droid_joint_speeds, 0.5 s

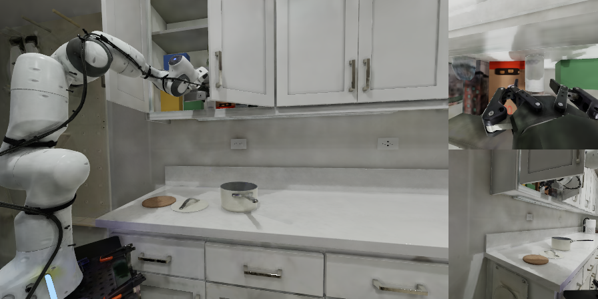R joints 41 5 -20 -94 27 166 -29, 724 282 598, 82 43 -37, -47 88 -1, 80. Camera 94 -683 356, 60 80 -5, 80 -60 -2

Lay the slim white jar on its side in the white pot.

[-0.01, 0.00, 0.01, 0.00, -0.01, 0.00, 0.01, 0.08]
